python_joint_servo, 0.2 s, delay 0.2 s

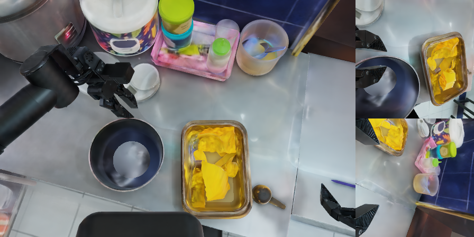R joints 35 -8 -60 -139 -4 41 74, 263 -447 304, 75 29 -60, 37 -93 0, 103. L joints -53 42 -60 -89 4 25 -81, 433 120 194, -24 -45 -86, -96 23 14, 29. Camera 141 -48 1115, 29 2 -96, 8 -100 0
right.servo_j([0.606, -0.139, -1.042, -2.420, -0.077, 0.717, 1.292])
right.gripper.move(0.103)
left.servo_j([-0.919, 0.732, -1.048, -1.558, 0.064, 0.442, -1.416])
left.gripper.move(0.029)

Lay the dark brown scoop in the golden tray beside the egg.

left.servo_j([-0.911, 0.730, -1.039, -1.560, 0.066, 0.441, -1.424])
left.gripper.move(0.030)
